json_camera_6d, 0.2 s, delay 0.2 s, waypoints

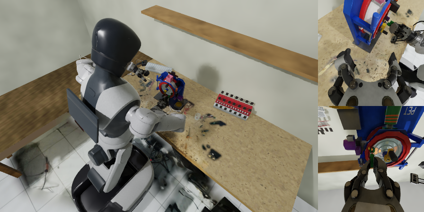R 79 -69 1374, 60 -62 51, -80 -46 38, 8. L -104 -254 1415, 82 50 28, -13 64 -76, 99. Camera 1164, 0 -63 -77
{"right": {"position": [0.079, -0.069, 1.374], "rotation": [0.002, 0.641, 0.768, -0.803, -0.456, 0.383], "gripper": 0.008}, "left": {"position": [-0.104, -0.254, 1.415], "rotation": [0.554, -0.588, -0.589, -0.129, 0.638, -0.759], "gripper": 0.099}}

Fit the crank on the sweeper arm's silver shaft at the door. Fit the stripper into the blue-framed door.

{"right": {"position": [0.083, -0.073, 1.378], "rotation": [0.006, 0.637, 0.771, -0.805, -0.454, 0.381], "gripper": 0.000}, "left": {"position": [-0.103, -0.254, 1.415], "rotation": [0.562, -0.583, -0.586, -0.131, 0.637, -0.759], "gripper": 0.100}}
